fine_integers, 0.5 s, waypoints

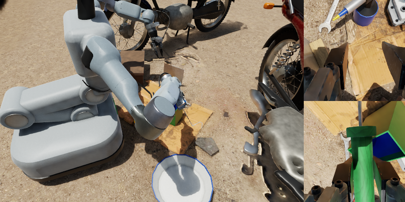R 426 -166 280, 42 34 -84, -90 6 -42, 22. L 475 288 351, 14 -52 -84, -96 -27 0, 37. Camera -20 -871 1109, 24 66 -71, 94 -35 0
42572,-16635,27979,-18420,18034,-862,2195,47490,28782,35078,21676,-16506,6319,3729

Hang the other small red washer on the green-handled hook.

41832,-21292,21539,-22131,17091,-3133,56,47488,28781,35076,21674,-16516,6324,3794
